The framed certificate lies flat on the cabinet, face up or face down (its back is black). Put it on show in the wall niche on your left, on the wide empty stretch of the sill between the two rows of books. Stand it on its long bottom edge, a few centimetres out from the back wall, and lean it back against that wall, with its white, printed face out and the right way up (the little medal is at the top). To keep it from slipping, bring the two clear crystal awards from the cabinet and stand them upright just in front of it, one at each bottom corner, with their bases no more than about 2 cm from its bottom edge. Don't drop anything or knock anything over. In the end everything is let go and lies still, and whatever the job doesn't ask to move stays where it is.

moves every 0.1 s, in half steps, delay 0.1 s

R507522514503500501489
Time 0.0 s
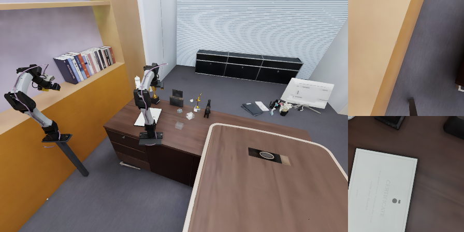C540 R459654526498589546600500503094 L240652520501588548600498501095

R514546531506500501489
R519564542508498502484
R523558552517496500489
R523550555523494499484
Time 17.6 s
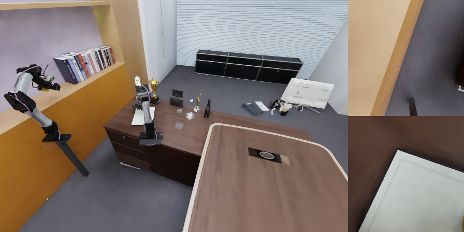C540 R407721545458575551587518545091 L240652520501588548600498501095

R448518492492476496500
R447520490491476497500
R447520490491476497500
R448522487491476497500
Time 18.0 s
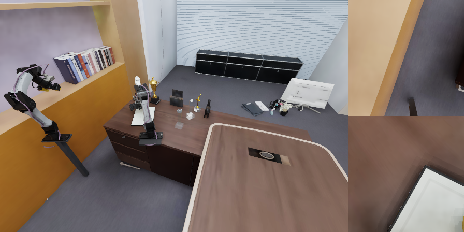C540 R399721547453575547582518554091 L240652520501588548600498501095

R451522485492476496500
R457522483492478496500
R464522483492482496500
R474522484492486496500
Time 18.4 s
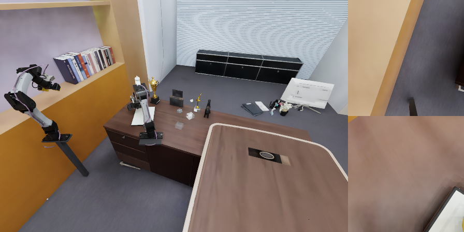C540 R393721547449575542576517562091 L240652520501588548600498501095

R477522484491488497500
R477522484489490495500
R475520485489488495500
R473522485492488496500
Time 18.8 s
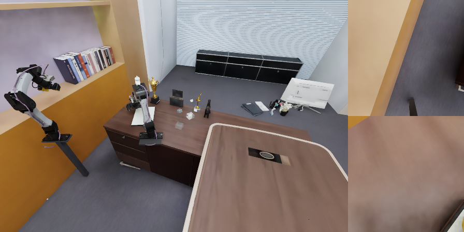C540 R390721547447575539573517566091 L240652520501588548600498501095

R474522484492488496500
R480526482489490495500
R486522483491492497500
R491522484491494497500
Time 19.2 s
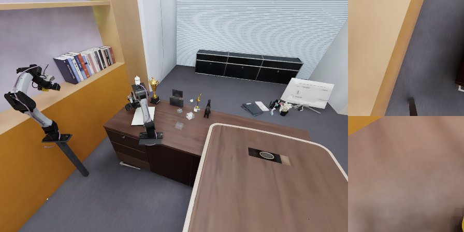C540 R387721547446575537571517568091 L240652520501588548600498501095

R493522483492496496500
R494522485492496496500
R494522485492496496500
R495520486492498496500
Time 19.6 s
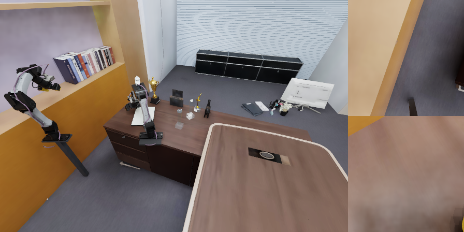C540 R387721547445576536570518569091 L240652520501588548600498501095

R496514491493498497500
R500512493493500497500
R503512493
R504510492
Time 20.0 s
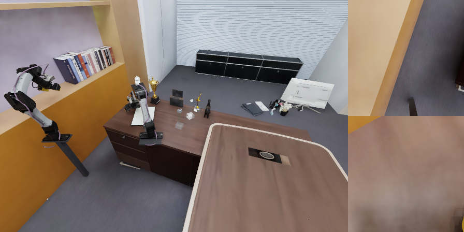C540 R386722546445576535569518570091 L240652520501588548600498501095

R505510494
R504510492
R504510492
R505510494
R504510492
R504510492
R504510492
R505510494
R505488487
R505466479
R515452475497504499500
R524440479499510498500
R542438493504518502500
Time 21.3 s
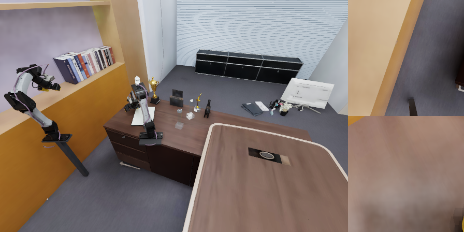C540 R387722542448580530570520569091 L240652520501588548600498501095

R553438510509526503500
R568444521514534503500
R580448532516542501500
R585452536517544503500
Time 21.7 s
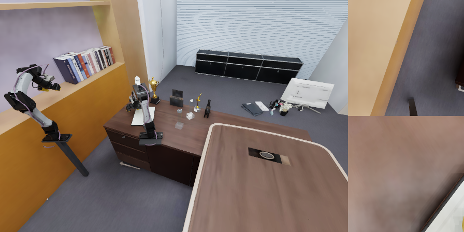C540 R396720538453583530577522560091 L240652520501588548600498501095

R587452538518544502500
R587452538518542502500
R587452538518540502500
R585454536517538500500
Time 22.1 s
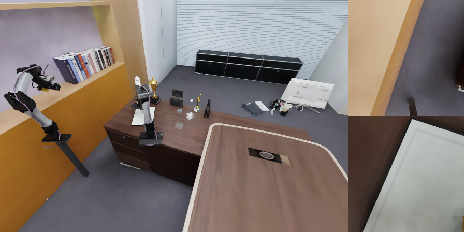C540 R409719538462585536588521542091 L240652520501588548600498501095

R588458532517536500500
R588460529516534499500
R590462528516532499500
R590462528517530496500
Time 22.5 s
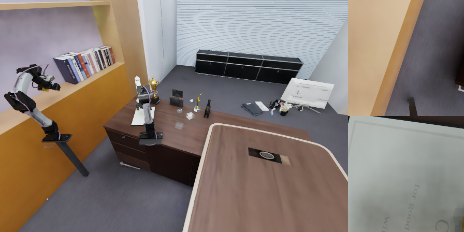C540 R423719538471587540595521525091 L240652520501588548600498501095

R589464526517528496500
R561464526518520498500
R557468526519518496500
R553470527519516496500
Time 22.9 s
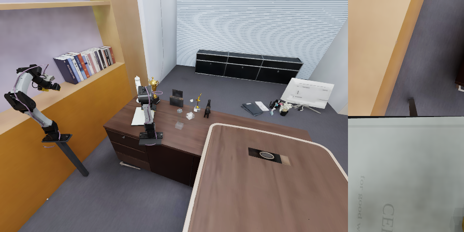C540 R434720538477589540597520511091 L240652520501588548600498501095

R546468529521514495500
R539474532521510495500
R527482532523506494500
R523482533524506496500
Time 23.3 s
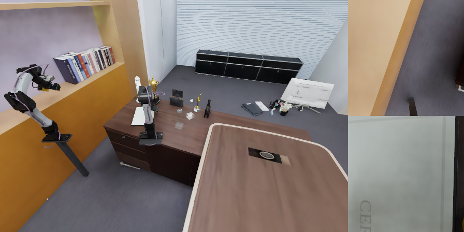C540 R439722536480590539598519505091 L240652520501588548600498501095

R519486538524504496500
R518484544527504496500
R515486546527504496500
R513482544527502496500
